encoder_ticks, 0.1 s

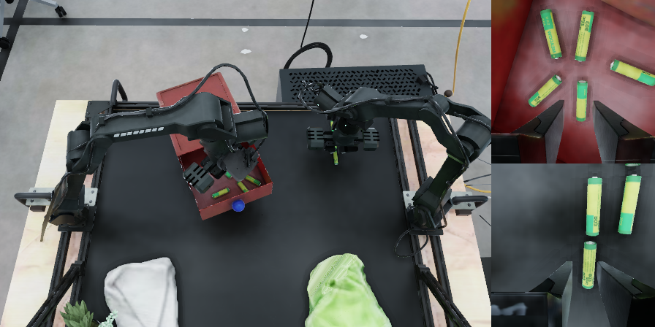R joints -43 99 56 -45 -1 46, 197 -251 36, 1 3 -100, 0 -100 -3, 19. L joints 10 119 121 -85 -1 52, 71 49 202, 3 -11 -99, -73 68 -10, 21. Camera -309 -5 1037, 42 1 -91, 1 -100 -1
1554,3177,2686,1531,2041,2568,19,2158,3397,3423,1075,2035,2642,21

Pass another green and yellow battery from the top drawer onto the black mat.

1559,3159,2696,1518,2027,2575,19,2158,3397,3423,1075,2035,2642,21
